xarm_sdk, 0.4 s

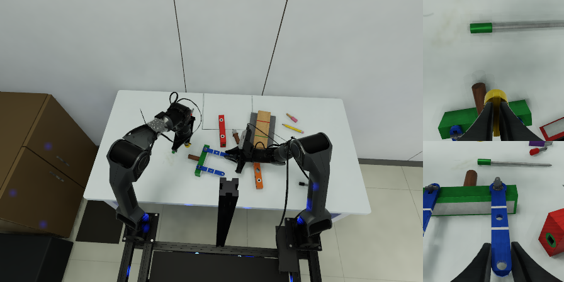R 304 -23 48, 22 86 -46, 97 -25 -1, 18. L 326 157 115, 3 -3 -100, 92 -39 4, 5. Camera -179 21 1016, 49 3 -87, 4 -100 -1
right.set_servo_cartesian([304.2, -22.5, 48.0, -179.2, -62.8, 74.5])
right.set_gripper_position(150)
left.set_servo_cartesian([326.3, 157.2, 114.6, 177.6, 0.6, 67.0])
left.set_gripper_position(46)

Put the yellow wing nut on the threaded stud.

right.set_servo_cartesian([304.3, -22.4, 48.1, -179.2, -62.7, 74.5])
right.set_gripper_position(0)
left.set_servo_cartesian([329.1, 98.3, 122.4, 178.0, 0.5, 71.5])
left.set_gripper_position(0)
